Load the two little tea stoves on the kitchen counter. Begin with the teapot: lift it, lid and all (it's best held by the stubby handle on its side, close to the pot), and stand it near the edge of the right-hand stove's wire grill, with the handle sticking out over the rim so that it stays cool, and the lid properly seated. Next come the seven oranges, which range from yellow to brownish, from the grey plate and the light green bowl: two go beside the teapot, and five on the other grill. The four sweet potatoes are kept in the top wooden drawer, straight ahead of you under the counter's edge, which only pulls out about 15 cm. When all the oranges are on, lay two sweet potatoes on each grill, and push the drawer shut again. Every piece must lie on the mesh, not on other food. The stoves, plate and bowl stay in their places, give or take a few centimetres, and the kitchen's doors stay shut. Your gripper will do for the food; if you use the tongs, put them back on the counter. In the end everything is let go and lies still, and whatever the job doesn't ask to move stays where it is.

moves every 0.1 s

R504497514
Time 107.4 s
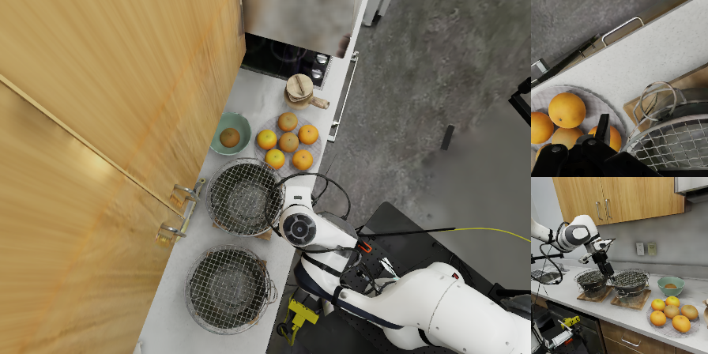C575 R521775299505596526425521437088e609673215

R508494528500499501500
R509493532
R510494542500497501500
R510496548500496501500
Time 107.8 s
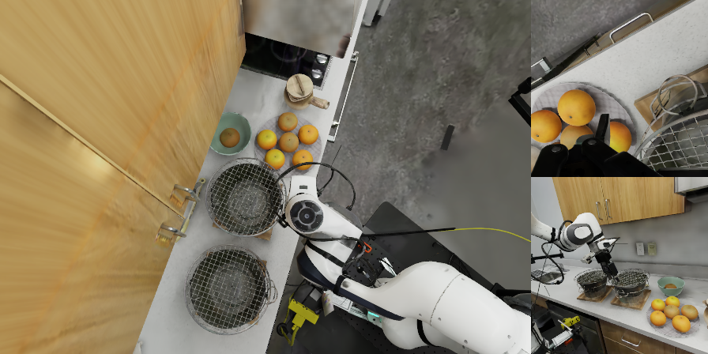C575 R524774306504597525425519436088e609672217

R510499553500496501500
R511501556500496500500
R510502557500496500500
R510503556501496500500
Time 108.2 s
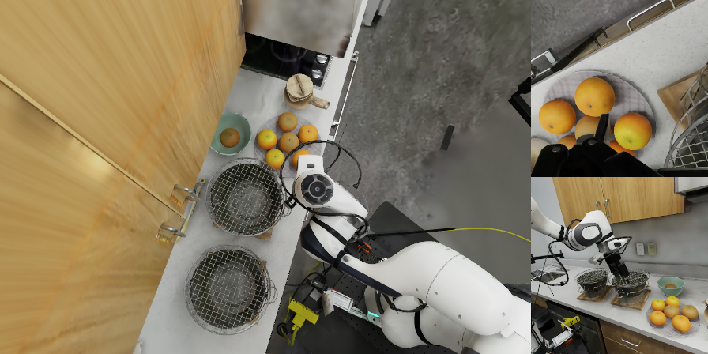C575 R529774320502597524427517434088e606671222

R510503557501496501500
R510503557501495501500
R511503557501495500500
R511504557501496500494
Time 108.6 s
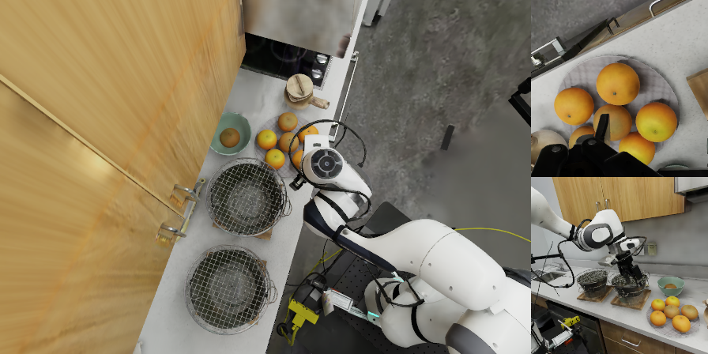C575 R533776334500597523428516432088e602671230

R510504557501496501494
R510504557501496501495
R510505556500496501500
R509505556500496502500
